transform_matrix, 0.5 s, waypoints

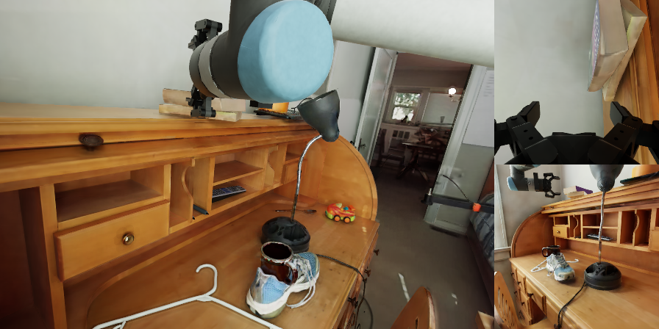R 807 224 504, 91 -43 0, 0 0 -100, 85. Camera 446 536 465, 56 -79 -25, -80 -59 11
matrix: -0.425 0.000 0.905 0.807 -0.905 0.002 -0.425 0.224 -0.002 -1.000 -0.001 0.504; gripper: 0.085

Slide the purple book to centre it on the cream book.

done
